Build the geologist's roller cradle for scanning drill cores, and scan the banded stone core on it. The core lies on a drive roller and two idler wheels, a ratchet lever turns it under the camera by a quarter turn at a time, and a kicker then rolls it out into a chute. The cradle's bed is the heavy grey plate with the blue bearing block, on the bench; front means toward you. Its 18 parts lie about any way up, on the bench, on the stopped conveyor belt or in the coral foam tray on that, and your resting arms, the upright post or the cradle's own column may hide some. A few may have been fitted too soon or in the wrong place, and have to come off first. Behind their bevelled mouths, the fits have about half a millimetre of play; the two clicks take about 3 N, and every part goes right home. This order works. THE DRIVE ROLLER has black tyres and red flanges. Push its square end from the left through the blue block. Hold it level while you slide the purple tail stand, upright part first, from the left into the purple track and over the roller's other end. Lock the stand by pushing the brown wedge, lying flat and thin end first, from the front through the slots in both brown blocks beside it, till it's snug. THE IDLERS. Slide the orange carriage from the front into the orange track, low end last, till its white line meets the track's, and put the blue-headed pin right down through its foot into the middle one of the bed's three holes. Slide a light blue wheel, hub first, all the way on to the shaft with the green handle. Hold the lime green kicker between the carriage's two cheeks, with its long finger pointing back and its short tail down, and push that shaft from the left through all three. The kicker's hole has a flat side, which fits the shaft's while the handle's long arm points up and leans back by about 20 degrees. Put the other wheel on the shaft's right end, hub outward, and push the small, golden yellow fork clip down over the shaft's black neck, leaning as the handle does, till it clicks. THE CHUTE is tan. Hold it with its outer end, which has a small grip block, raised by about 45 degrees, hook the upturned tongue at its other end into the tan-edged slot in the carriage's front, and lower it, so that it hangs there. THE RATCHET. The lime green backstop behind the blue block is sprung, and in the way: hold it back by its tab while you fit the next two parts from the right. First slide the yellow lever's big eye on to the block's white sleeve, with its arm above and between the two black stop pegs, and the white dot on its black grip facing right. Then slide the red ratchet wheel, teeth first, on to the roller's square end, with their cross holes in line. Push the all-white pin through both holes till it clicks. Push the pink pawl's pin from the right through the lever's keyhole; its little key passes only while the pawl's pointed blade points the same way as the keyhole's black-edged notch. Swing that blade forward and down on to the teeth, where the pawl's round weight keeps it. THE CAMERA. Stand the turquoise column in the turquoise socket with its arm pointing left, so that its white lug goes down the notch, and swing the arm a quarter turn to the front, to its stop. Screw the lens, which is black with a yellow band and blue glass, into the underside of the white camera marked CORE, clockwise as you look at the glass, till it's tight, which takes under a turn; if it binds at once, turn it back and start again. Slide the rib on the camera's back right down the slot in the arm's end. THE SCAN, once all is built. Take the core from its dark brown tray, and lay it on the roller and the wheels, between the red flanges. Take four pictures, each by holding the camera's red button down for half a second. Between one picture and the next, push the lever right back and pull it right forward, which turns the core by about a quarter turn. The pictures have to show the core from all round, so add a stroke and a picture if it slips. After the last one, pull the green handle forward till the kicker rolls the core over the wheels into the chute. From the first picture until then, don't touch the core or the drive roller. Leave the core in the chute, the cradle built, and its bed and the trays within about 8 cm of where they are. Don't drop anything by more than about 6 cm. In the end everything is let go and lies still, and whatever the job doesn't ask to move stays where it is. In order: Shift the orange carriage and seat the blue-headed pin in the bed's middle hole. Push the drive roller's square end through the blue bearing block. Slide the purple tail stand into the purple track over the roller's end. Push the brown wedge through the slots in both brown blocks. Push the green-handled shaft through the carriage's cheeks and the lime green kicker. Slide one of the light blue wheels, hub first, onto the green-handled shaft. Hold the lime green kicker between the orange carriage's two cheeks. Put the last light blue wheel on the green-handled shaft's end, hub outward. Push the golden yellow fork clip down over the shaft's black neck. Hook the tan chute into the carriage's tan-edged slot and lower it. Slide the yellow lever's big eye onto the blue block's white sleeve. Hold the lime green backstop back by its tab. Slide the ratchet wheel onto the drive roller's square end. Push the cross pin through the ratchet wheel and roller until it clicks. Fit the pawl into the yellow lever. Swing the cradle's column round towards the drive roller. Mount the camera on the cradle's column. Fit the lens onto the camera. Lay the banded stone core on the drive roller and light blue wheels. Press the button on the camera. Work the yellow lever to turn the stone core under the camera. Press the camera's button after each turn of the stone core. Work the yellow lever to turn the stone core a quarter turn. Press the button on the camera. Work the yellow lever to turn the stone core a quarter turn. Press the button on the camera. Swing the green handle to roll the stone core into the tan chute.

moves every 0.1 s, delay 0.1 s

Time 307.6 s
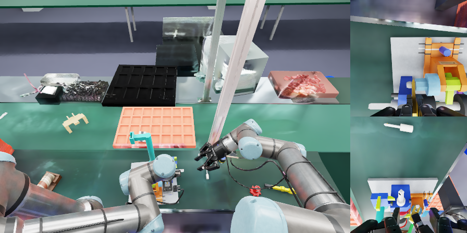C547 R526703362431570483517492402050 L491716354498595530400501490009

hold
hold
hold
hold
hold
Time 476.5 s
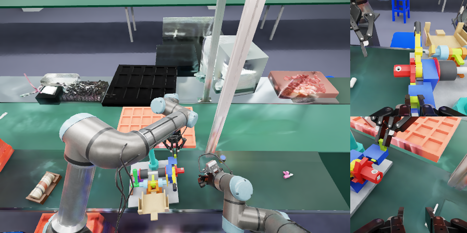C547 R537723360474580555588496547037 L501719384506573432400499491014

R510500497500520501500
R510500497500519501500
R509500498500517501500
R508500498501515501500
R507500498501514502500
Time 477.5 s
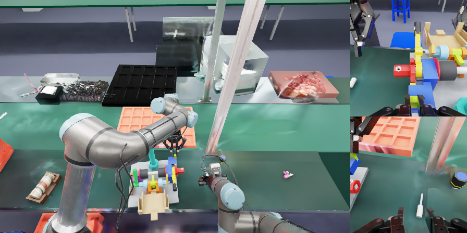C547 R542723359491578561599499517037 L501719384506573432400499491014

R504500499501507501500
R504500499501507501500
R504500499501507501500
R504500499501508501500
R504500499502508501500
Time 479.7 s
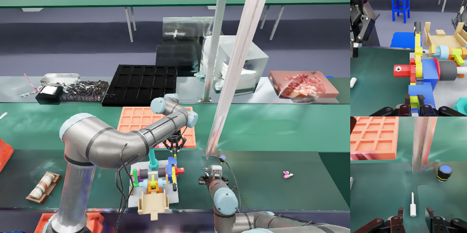C547 R545725359500576564600501498037 L501719384506573432400499491014

R501518506
R501516505
R501517506
R501517506
R501516506
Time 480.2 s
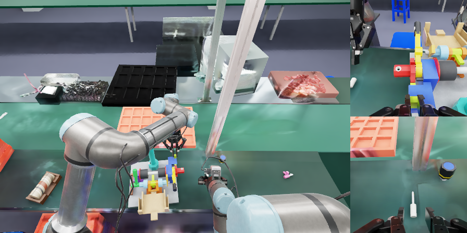C547 R545729360500577564600501498037 L501719384506573432400499491014

R501516506
R501515506
R501515506
R501512505
R501511504
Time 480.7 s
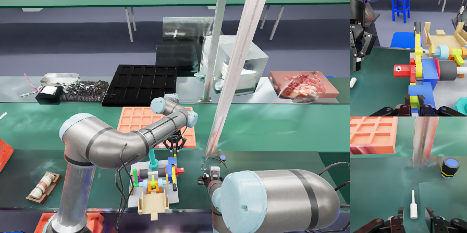C547 R545734362500576564600501498037 L501719384506573432400499491014

R501510504
R501510504
R501510504
R501509505
R501508505
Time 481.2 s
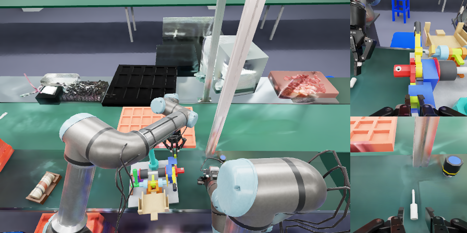C547 R545737364500576564600501498037 L501719384506573432400499491014

R501508505
R500507504
R500506504
R500505503
R500504502
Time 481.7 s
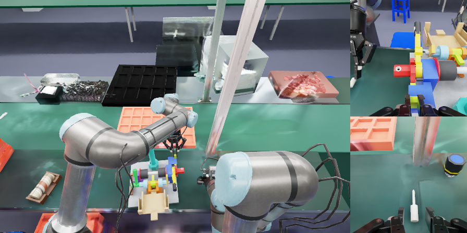C547 R545738365500576564600501498037 L501719384506573432400499491014

R501504502
R501504502
R501504502
R501504502
R501504503
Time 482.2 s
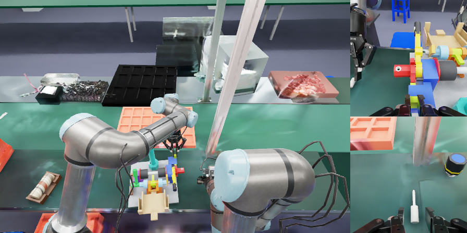C547 R545739366500576564600501498037 L501719384506573432400499491014

R501504503
R500504503
R500504502
R500503502
R501503502
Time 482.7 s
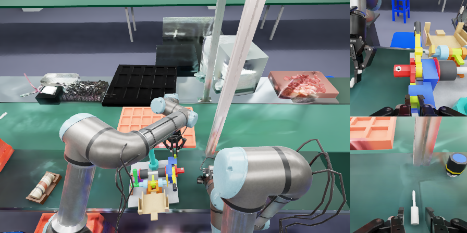C547 R545740367500576564600501498037 L501719384506573432400499491014

R501503502
R501503502
R501503501
R501502501
R500501500500500499463
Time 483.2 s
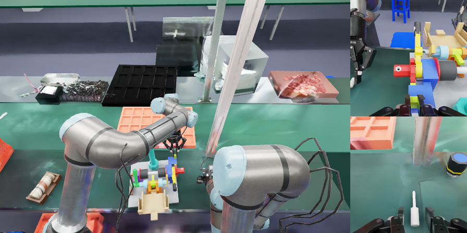C547 R545741367500576564600501498037 L501719384506573432400499491014

R500501500500500499463
R500501500500500499463
hold
R500501500500500500478
R500500500500500500488
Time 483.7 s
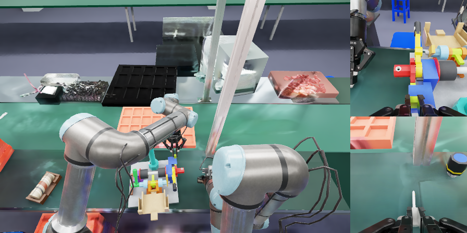C547 R545741367501576565600500498012 L501719384506573432400499491014

R500500500500500500488
R500500499500500500488
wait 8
R500494501500500501490
R499488501499501502490
R499482501
R499478501499502503490
R499480501500502503490
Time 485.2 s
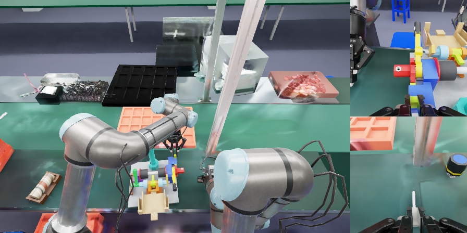C547 R545739367500577564600501498012 L501719384506573432400499491014

R496481502499506509490
R492481503497510515490
R489482504495514520490
R486482504494517523490
R485482504493518525490
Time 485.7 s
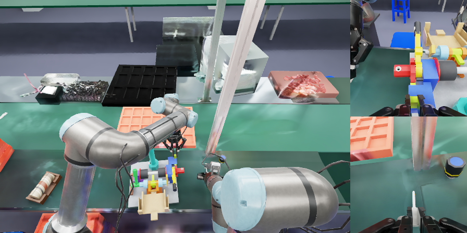C547 R542733367495579561598516487012 L501719384506573432400499491014

R484482504493519526490
R484482504492519526490
R484482503491520526490
R484481503490520526490
R484481503490520525490
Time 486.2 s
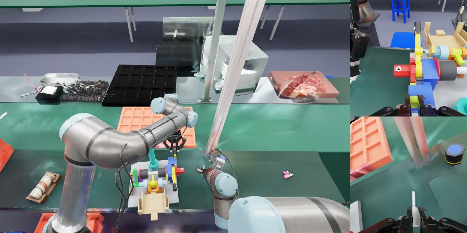C547 R537728368485583554585539465012 L501719384506573432400499491014

R484481504489520525490
R484482504489520525490
R484482504488520524490
R484482504488521524490
R485481504487521524490
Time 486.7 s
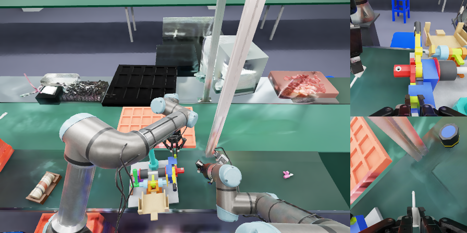C547 R532723368475584548567551446012 L501719384506573432400499491014

R485481504486521523490
R485481504486521523490
R484481504485520523490
R484482504485520522490
R484482504484520522490
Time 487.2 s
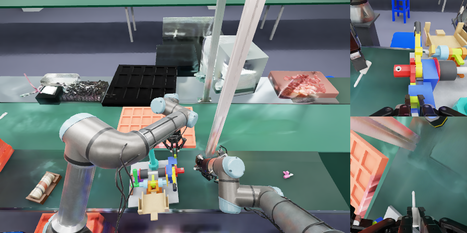C547 R527718368465584541540553426012 L501719384506573432400499491014

R484482504483520521490
R484481504483520521490
R484481504482520521490
R484481504482520520490
R485481504481520520490
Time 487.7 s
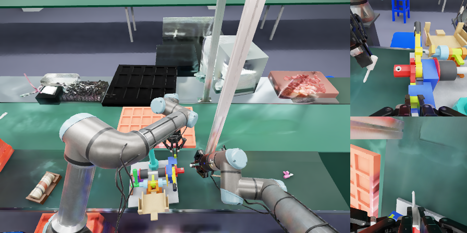C547 R522713369454582533510542410012 L501719384506573432400499491014

R485481504481520520490
R485481503480520519490
R484481503480520519490
R484481504479519518490
R484481504479519518490
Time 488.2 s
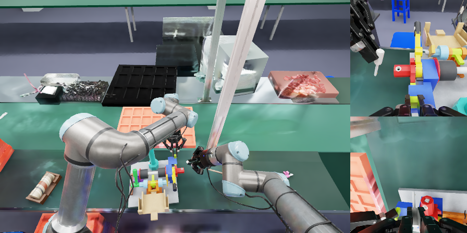C547 R517708369444579526484520403012 L501719384506573432400499491014

R484482504478519518490
R485482504477519517490
R485483504477518517490
R485485503476518517490
R488491502482514513490
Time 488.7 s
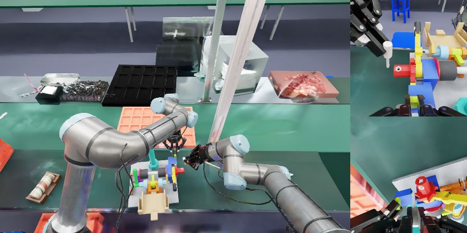C547 R512703370435574518465493407012 L501719384506573432400499491014

R492497501487510509490
R496501501492506505490
R498504500496503503490
R499505500
R500505500
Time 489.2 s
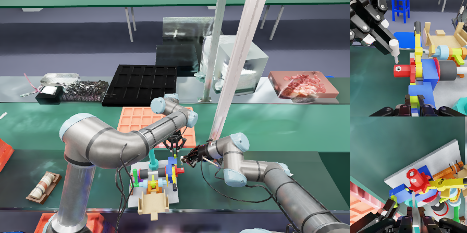C547 R510703370432572516460482410012 L501719384506573432400499491014

R500506499
R501505500
R501505500
R501504500
R501504500
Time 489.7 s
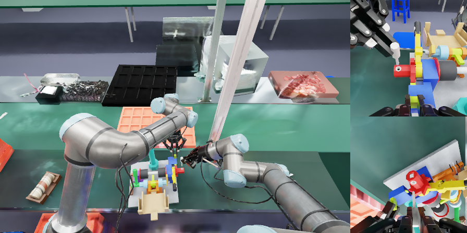C547 R510705369432571516460482410012 L501719384506573432400499491014

R500504500499501500490
R500504500
R500504500
R500504499
R500504499
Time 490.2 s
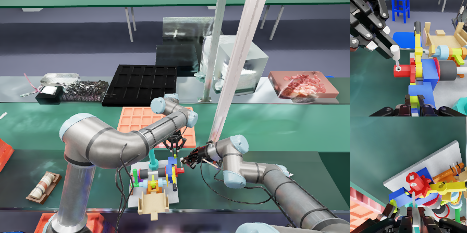C547 R510706369432572516459481411012 L501719384506573432400499491014

R500504499
R500504499
R500503500
R500502500
hold
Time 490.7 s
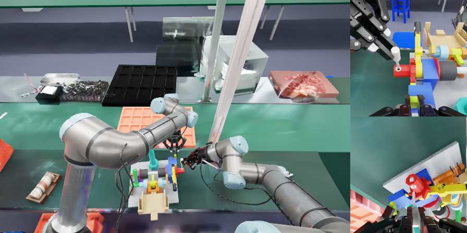C547 R510707369432572516459481411012 L501719384506573432400499491014

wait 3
R500502500499500500490
R501504499498500500490
R501504499
R501504499
R501504500
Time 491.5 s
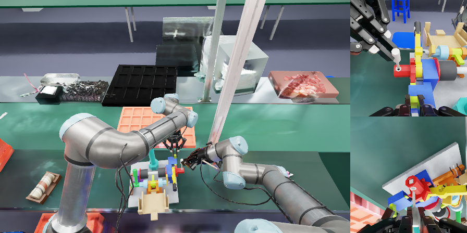C547 R510708369432572515459479411012 L501719384506573432400499491014

R501504500
R500504500
R500504499
R500504499
R500504499
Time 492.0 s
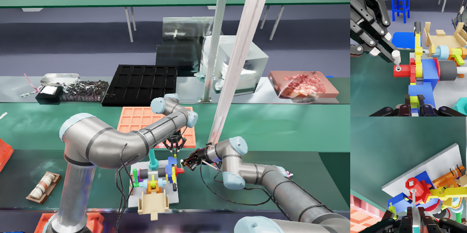C547 R510710369432572515459479411012 L501719384506573432400499491014

R501504499
R501503499
R501503499
R501503500
R501503500
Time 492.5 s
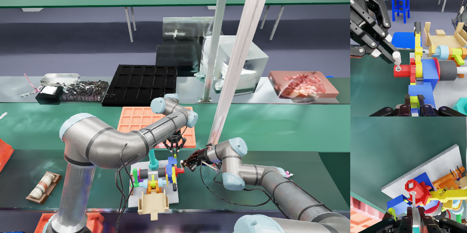C547 R510711368432572515459479411012 L501719384506573432400499491014

R501504500
R501504500
R501504500
R500504499
R500504499
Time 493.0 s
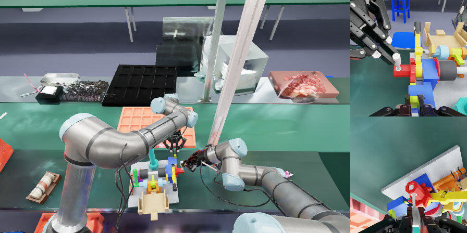C547 R510712368432572515459479411012 L501719384506573432400499491014

R500503499
R500502500
hold
hold
hold
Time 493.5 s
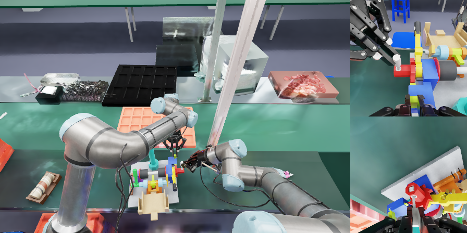C547 R510713368432572515459479411012 L501719384506573432400499491014

hold
R500501499
R501502499
R500502499
R501503499
R500503499
R501503499
R500503499
R500503499
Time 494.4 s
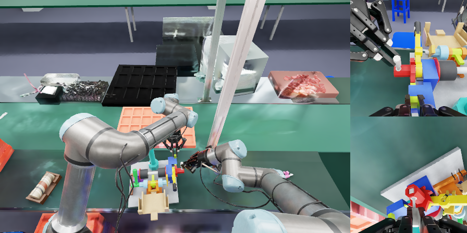C547 R510714367432572515459479411012 L501719384506573432400499491014

R500503500
R500503499
R500504499
R500503499
R501503499
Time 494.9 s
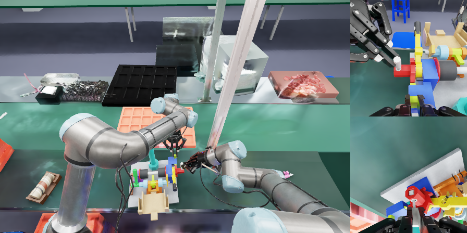C547 R510715367432572515459479411012 L501719384506573432400499491014

R501503499
R501503499
R500503500
hold
hold
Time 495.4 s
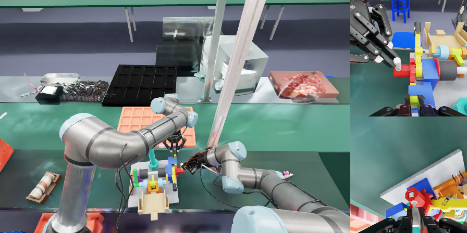C547 R510715367432572515459479411012 L501719384506573432400499491014

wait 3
R500501499
R500502499
R500503499
R500503499
R500503499
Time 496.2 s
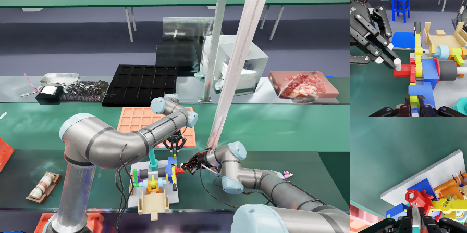C547 R510716367432572515459479411012 L501719384506573432400499491014

R500503499
R501503499
R501503499
R501503499
R501503499
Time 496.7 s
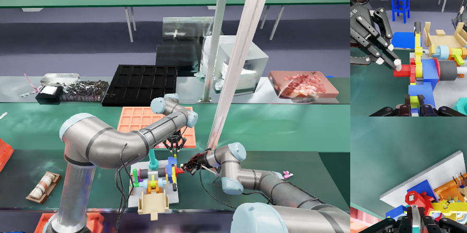C547 R510717367432572515459479411012 L501719384506573432400499491014

R501503500
R500503500
R500503500
R500503500
hold
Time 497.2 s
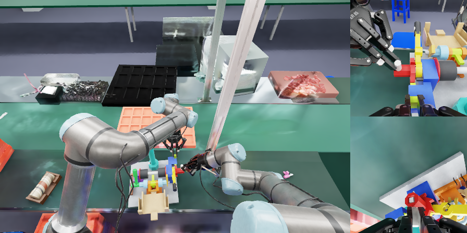C547 R510718367432572515459479411012 L501719384506573432400499491014

hold
hold
hold
hold
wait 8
R501501499499500500514
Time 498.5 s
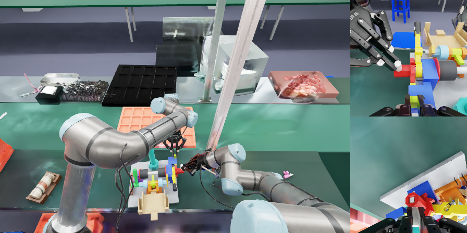C547 R510718367432572515459480411012 L501719384506573432400499491014

R500500500499500500508
R500497501499500500508
R500493502499500500508
R500492502
R501492501
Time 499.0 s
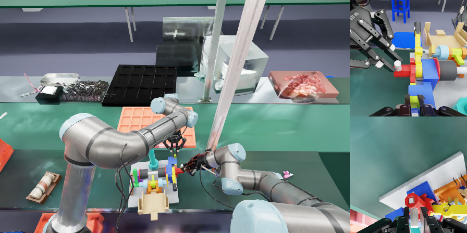C547 R510718367432572514459479411020 L501719384506573432400499491014

R501494499
R501496498
R501497498
R501498498
R501498497
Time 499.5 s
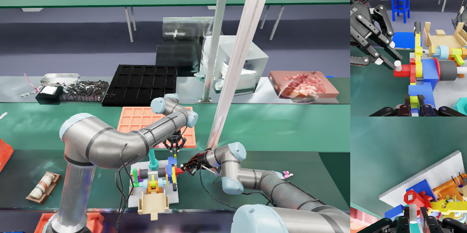C547 R510716366432572514459479411020 L501719384506573432400499491014

R501498497
R501498497
R501499497
R501499498
hold
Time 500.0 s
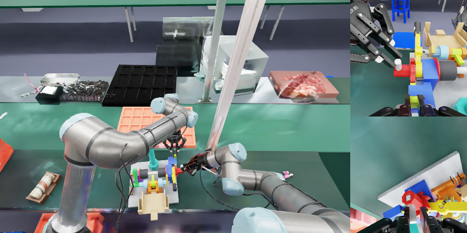C547 R510716365432572514459479411020 L501719384506573432400499491014

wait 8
R499500500
R498500499 L500501500
R498500499
R498501498 L500501499
R497501497
R497501497
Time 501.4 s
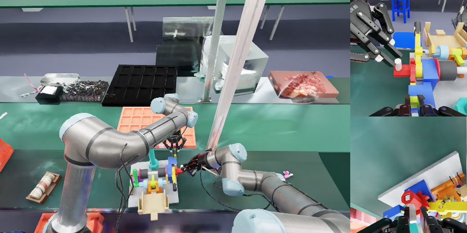C547 R510716365432572514459479411020 L501719384506573432400499491014

R498501498 L500501498
R498500498 L500501497
L500501497
L500501497
L500501496
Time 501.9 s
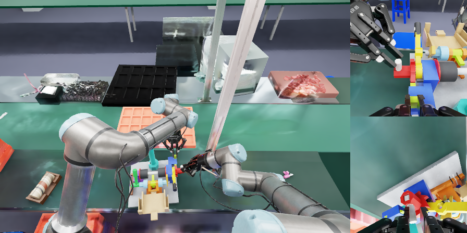C547 R510716364432572515459479411020 L501719383506573432400499491014

L500501496
L500501497
L500501498500500500516
L500501499500500500516
L500501499500500500516
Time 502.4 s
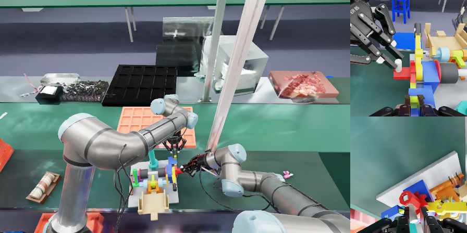C547 R510716364432572514459479411020 L501719382506573432400499491018

L500501500500500500516
L501500500500499499509
hold
hold
hold
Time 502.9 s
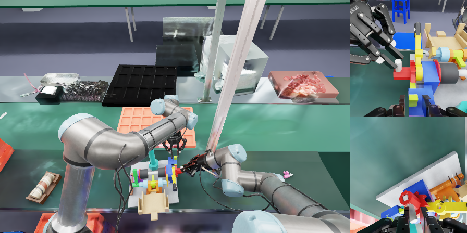C547 R510716364432572514459479411020 L501719382507573432400500490030

hold
hold
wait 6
R504497500 L499496504
R508493499 L499491508
R512490499 L499487512
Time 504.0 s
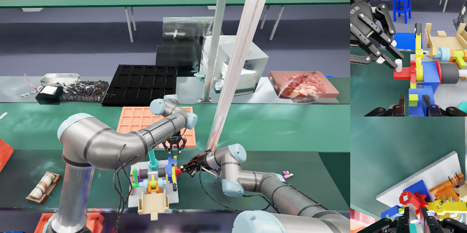C547 R510715364432572514459478411020 L501718383507573432401500490031

R515487500 L499485514
R518488500501500498500 L498484513501502499500
R521490500501499497500 L497483512502504498500
R523493500502499496500 L496483510503505496500
R525494500502498495500 L495482509504506495500
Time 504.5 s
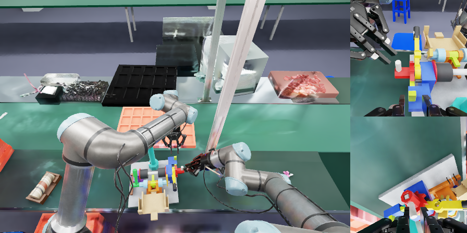C547 R515713364433573514459480411020 L500713387506574433400502492031

R526495500502498495500 L495481508504506495500
R526497500502498495514 L495482506505506494500
R526499500502498495514 L495484504505507494500
R526500500502497494514 L495486502505507494500
R526501500502497494514 L495488501505507494500
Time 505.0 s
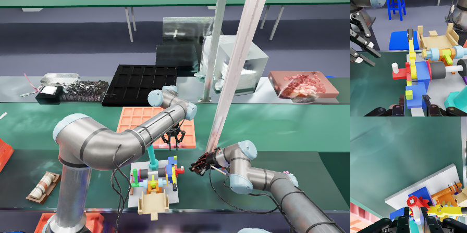C547 R523712364437576514461484410034 L498708388506577436400507499031

R527502499502497494500 L494489499505507494500
R527502499502497493500 L494489499505507494500
R523501500502498494500 L496491499504506495500
R522502500502497494500 L496491499504506495517
R522502500502497494500 L496491499504506496517
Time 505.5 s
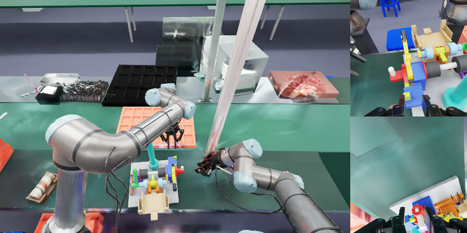C547 R529713363440579514462488408034 L497705388506579439401512506031

R524503500502497494500 L496491499504507496517
R525503500502497494500 L496491499504507495517
R526503500502497494500 L496491498504508495500
R526503500502497494500 L496490498505508495500
R525503500502497494500 L496491498504507495500
